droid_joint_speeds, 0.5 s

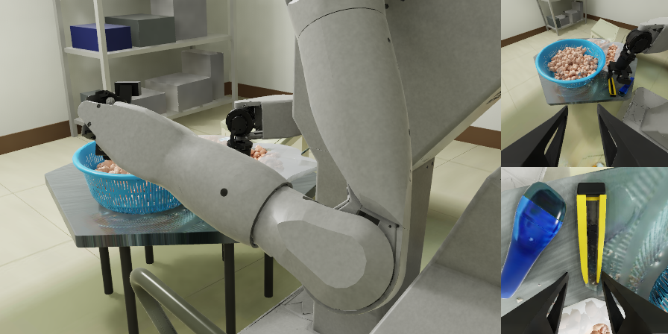R joints -18 -30 59 104 55 -25 83, 378 -3 15, 2 10 -100, 84 54 7, 53. L joints -32 20 26 -130 0 30 68, 358 290 240, 55 -65 -53, -76 -65 0, 46. Camera -439 855 571, 62 -69 -36, -75 -66 -1

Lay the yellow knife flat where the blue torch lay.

[-0.17, 0.12, 0.37, -0.05, 0.47, -0.30, 0.23, 0.40, 0.00, 0.00, 0.00, 0.00, 0.00, 0.00, 0.00, 0.47]
